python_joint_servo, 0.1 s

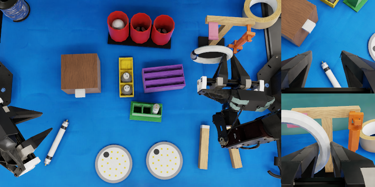R joints 32 16 43 -58 106 155, 52 -229 158, 100 -6 -3, -7 -100 -2, 14. L joints -55 -20 41 47 75 -106, -111 214 197, 40 -58 -71, -82 -57 0, 36. Camera -145 21 757, 17 -4 -98, -1 -100 4
right.servo_j([0.560, 0.280, 0.746, -1.013, 1.844, 2.705])
right.gripper.move(0.014)
left.servo_j([-0.966, -0.348, 0.716, 0.817, 1.312, -1.842])
left.gripper.move(0.036)

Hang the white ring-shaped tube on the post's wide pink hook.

right.servo_j([0.557, 0.301, 0.763, -1.019, 1.847, 2.711])
right.gripper.move(0.000)
left.gripper.move(0.037)
